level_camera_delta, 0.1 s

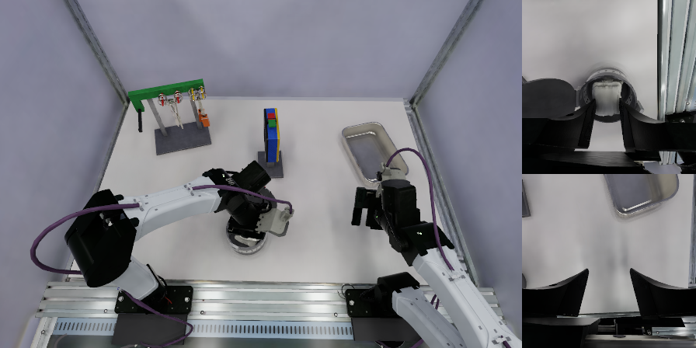R 301 751 329, 5 71 71, 100 0 -8, 84. L -40 780 293, 37 92 -11, -31 1 -95, 42. Camera 854, -1 85 52, 100 1 0

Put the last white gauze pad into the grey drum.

R500500500 L498515500500497502489
